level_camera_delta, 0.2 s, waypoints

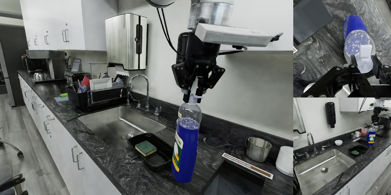R 129 110 386, -4 99 11, -99 -2 -17, 30. Camera 437, 1 28 96, 100 -3 0

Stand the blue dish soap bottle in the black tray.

R500486500500502498470
